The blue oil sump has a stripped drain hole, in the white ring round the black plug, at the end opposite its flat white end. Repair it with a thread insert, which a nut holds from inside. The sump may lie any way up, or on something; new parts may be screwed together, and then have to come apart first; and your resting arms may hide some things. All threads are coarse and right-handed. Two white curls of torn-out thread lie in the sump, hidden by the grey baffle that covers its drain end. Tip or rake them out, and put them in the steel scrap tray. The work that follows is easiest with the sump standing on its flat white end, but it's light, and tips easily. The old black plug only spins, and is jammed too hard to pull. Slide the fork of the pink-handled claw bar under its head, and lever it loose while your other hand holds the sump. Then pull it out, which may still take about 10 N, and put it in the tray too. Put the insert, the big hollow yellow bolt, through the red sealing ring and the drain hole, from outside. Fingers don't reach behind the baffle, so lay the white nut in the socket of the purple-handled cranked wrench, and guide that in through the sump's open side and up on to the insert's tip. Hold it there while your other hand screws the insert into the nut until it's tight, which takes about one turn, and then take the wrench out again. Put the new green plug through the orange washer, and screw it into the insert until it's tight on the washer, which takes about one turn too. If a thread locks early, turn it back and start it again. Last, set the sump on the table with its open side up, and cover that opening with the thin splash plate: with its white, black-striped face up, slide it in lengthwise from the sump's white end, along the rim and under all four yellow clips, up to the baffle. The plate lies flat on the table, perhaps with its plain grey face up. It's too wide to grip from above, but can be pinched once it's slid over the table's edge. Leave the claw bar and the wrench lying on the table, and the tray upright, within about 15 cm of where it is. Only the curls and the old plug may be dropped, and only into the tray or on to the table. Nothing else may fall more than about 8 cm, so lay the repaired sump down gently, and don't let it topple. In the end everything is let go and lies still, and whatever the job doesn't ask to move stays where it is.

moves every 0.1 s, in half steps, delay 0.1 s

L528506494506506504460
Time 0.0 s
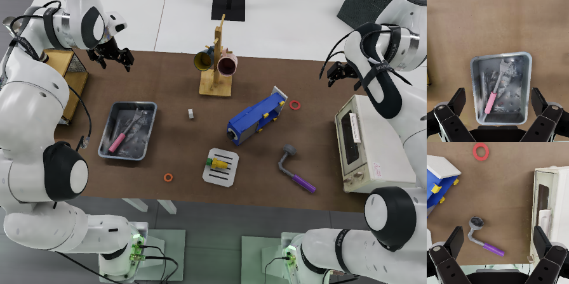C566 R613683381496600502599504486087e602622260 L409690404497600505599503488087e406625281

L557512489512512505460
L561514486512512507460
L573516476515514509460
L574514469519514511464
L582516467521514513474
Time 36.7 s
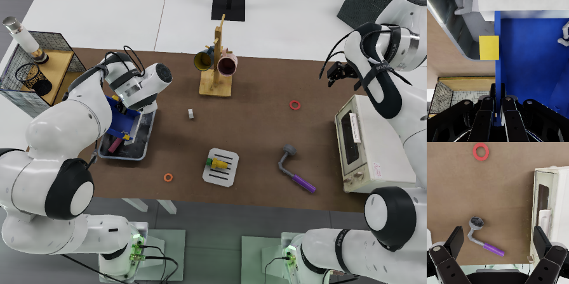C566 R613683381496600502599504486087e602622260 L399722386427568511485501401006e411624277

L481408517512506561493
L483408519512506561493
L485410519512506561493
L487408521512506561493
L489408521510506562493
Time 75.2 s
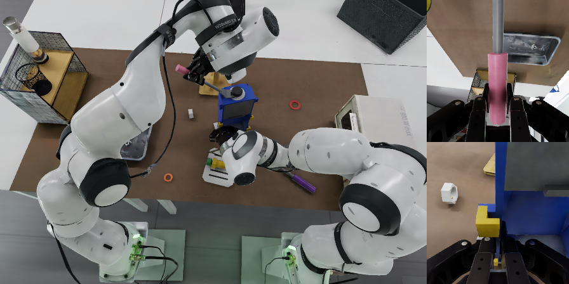C566 R507741374478551584597499525007e589627277 L478666381440577521486516402023e433635292

L536504506
L534504506
L530504504
L524506505
L520506503
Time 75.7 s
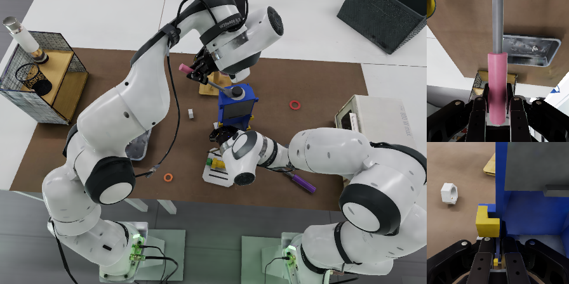C566 R507741374478551584597499525007e589627277 L480666381440577521486516402023e435637294

L518506503
L518506501
L518506503
L516506503
L512504503
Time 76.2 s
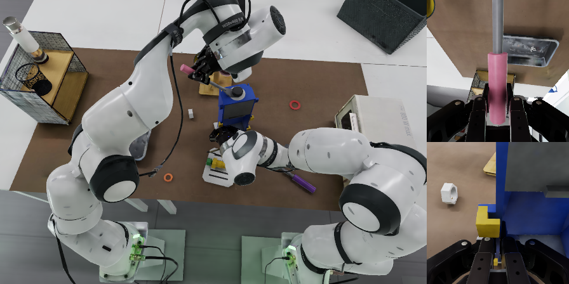C566 R507741374479550584597499525007e589627277 L481666381439577520488515402023e437638295

L510502503
L510500501
R500502496 L508500502
R500504496 L508500502
R500504496 L508500502
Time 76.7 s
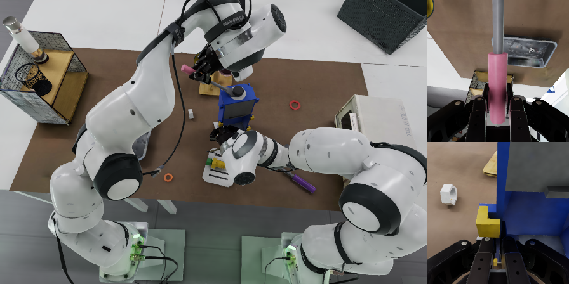C566 R507741375479550584597499525007e589627277 L482667382439577518489515402023e437639296

R500504496 L508500502
R500504496 L498510502502502492490
R500504496 L490520501501502486490
R500504496 L482530501501502478490
R500504496 L478538501502502474490
R500502496 L478540497506502472490
R498502496 L478542495508502473490
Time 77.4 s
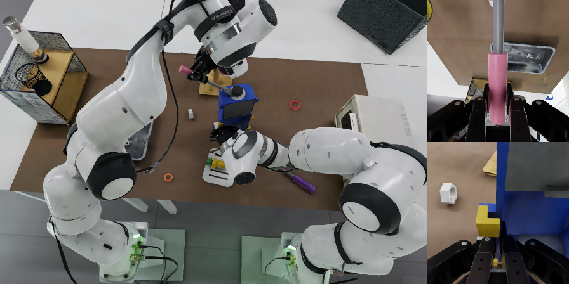C566 R508741375479551584597498526007e589627277 L479669383447583516490513401023e432636294

R498500496 L480546493508500473490
R498500496 L475554491507498476490
R498500496 L473562492505498476490
R498500496 L469570490503496476490
R498500496 L471568490501496482490
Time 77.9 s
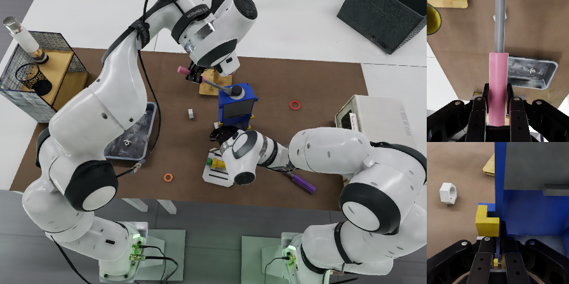C566 R507741375479551584597498526007e589627277 L479670383461590520491518402024e424630287

R498500496 L471574490499496484490
R498500496 L473572492499498486490
R498500496 L475572491499498486490
R498500496 L479566491501500484490
R498500496 L483556489501500482490
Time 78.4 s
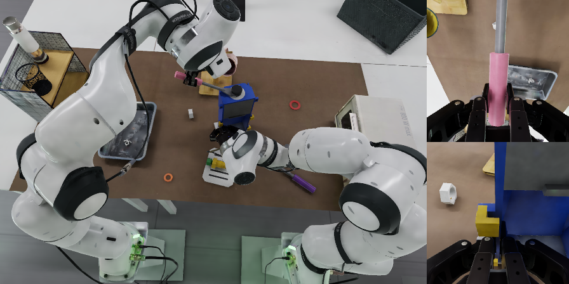C566 R508741375479551584597499525007e589627277 L476677383468593518494517402024e420627282

R498500496 L487548489503502482490
R498500496 L491536487503502484490
R498500496 L493528486505502488490
R498500496 L495522486505502490490
R498500496 L495520486504502492490
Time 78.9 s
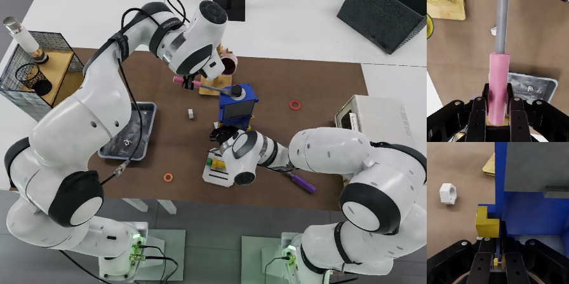C566 R508741375479551584597499525007e589627277 L475681383473595518496517402024e418625279

R498500496 L497518488504502494490
R498500496 L497518488502502494490
R498500496 L497516488502502494490
R498500496 L497516488502502494490
R498500496 L497516488502502494490
R498500496 L501502488502500504490
R498500496 L505488488503498512490
R498500496 L509472487503494522490
L515458489504492530490
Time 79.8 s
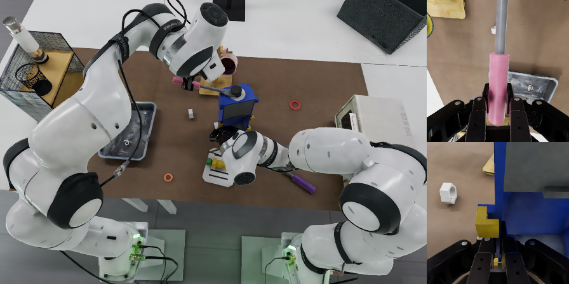C566 R507742374479551583597499525007e589627277 L474680382469593518495518402023e420626280

L520452495502492532490
L524452501500492532490
L526454504500494532490
L526454506500496532490
L508464508499496524490
